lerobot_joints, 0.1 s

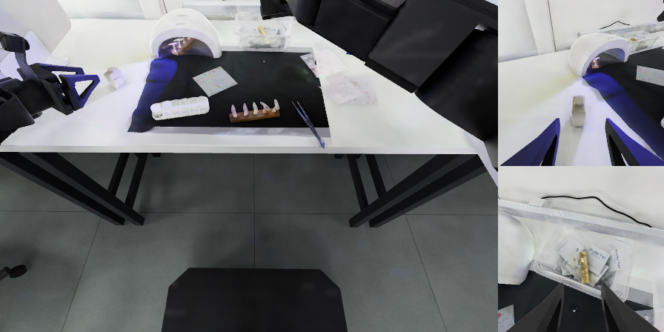R joints -72 10 70 -61 -64 -31 44, 812 -25 123, 75 21 -63, 27 -96 -1, 39. L joints 15 -46 -2 79 50 -35 -21, 630 384 67, 85 -47 -24, -48 -88 0, 47. Torso joints 140. Base. Camera 219 24 390, 50 0 -86, 1 -100 1
{"right_j1.pos": -71.8, "right_j2.pos": 10.2, "right_j3.pos": 70.3, "right_j4.pos": -60.7, "right_j5.pos": -64.0, "right_j6.pos": -30.7, "right_j7.pos": 44.3, "right_grip.pos": 39, "left_j1.pos": 15.3, "left_j2.pos": -46.1, "left_j3.pos": -2.0, "left_j4.pos": 79.1, "left_j5.pos": 49.7, "left_j6.pos": -34.8, "left_j7.pos": -21.3, "left_grip.pos": 47, "t1.pos": 140.0, "forward.pos": 0.0, "left.pos": 0.0, "turn_left.pos": 0.0}

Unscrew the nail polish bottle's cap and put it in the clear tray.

{"right_j1.pos": -71.8, "right_j2.pos": 10.2, "right_j3.pos": 70.3, "right_j4.pos": -60.9, "right_j5.pos": -64.0, "right_j6.pos": -30.8, "right_j7.pos": 44.3, "right_grip.pos": 40, "left_j1.pos": 15.3, "left_j2.pos": -46.1, "left_j3.pos": -2.0, "left_j4.pos": 79.1, "left_j5.pos": 49.7, "left_j6.pos": -34.8, "left_j7.pos": -21.3, "left_grip.pos": 48, "t1.pos": 140.0, "forward.pos": 0.0, "left.pos": 0.0, "turn_left.pos": 0.0}
